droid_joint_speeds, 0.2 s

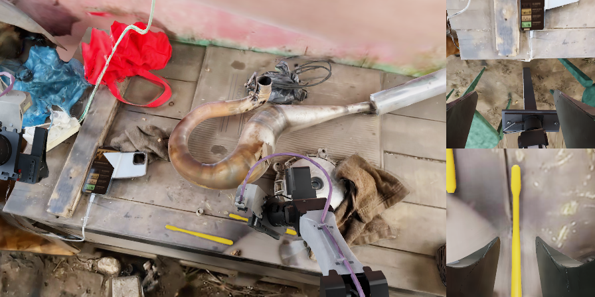R joints 18 111 70 -31 -36 -64, 350 -121 18, 5 63 -77, 100 -6 2, 41. L joints 12 86 110 -86 4 10, 279 361 297, 46 2 -89, 2 -100 -1, 87. Camera 62 -86 1006, 43 9 -90, 21 -98 0

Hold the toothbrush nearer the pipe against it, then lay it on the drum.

[0.00, 0.00, 0.00, 0.00, -0.01, 0.00, 1.00, 0.00, 0.00, 0.00, 0.00, 0.00, 0.00, 0.00]
